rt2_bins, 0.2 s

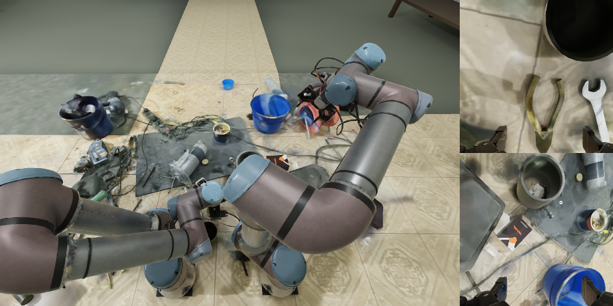R 523 -335 416, 33 22 -92, 60 70 39, 87. L 295 67 69, 33 8 -94, -16 99 3, 88. Camera -124 -8 948, 63 -1 -77, -1 -100 0

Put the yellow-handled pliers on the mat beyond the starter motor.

0 128 128 128 128 128 128 2 143 131 114 125 145 120 0
